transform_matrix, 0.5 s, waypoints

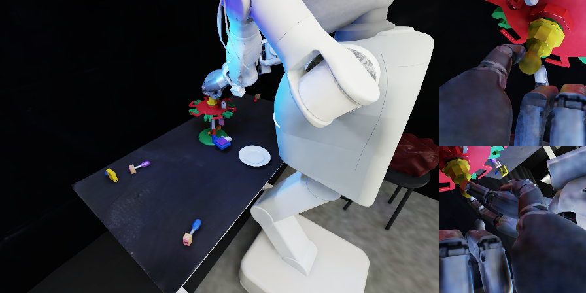R 444 -40 304, 12 60 -79, -99 0 -15, 61, tips -54 -59 203, -53 -133 204, -26 -75 100, -5 -78 93, 13 -85 83. L 506 9 241, 39 -31 -87, 62 79 -1, 23, tips -43 80 195, -43 112 196, -25 77 99, -4 79 94, 15 84 84. Camera -80 660 622, 51 -60 -62, -77 -64 0
right matrix: 0.090 -0.988 0.122 0.444 -0.803 0.001 0.595 -0.040 -0.589 -0.152 -0.794 0.304; gripper: 0.061; thumb: -0.054 -0.059 0.203; index: -0.053 -0.133 0.204; middle: -0.026 -0.075 0.100; ring: -0.005 -0.078 0.093; little: 0.013 -0.085 0.083
left matrix: -0.683 0.616 0.392 0.506 0.531 0.788 -0.312 0.009 -0.501 -0.005 -0.865 0.241; gripper: 0.023; thumb: -0.043 0.080 0.195; index: -0.043 0.112 0.196; middle: -0.025 0.077 0.099; ring: -0.004 0.079 0.094; little: 0.015 0.084 0.084

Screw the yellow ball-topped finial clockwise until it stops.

right matrix: 0.091 -0.988 0.123 0.444 -0.805 0.000 0.593 -0.040 -0.586 -0.153 -0.796 0.305; gripper: 0.063; thumb: -0.054 -0.060 0.203; index: -0.052 -0.132 0.204; middle: -0.026 -0.076 0.100
left matrix: -0.519 0.806 0.285 0.506 0.693 0.592 -0.411 0.009 -0.500 -0.016 -0.866 0.241; gripper: 0.000
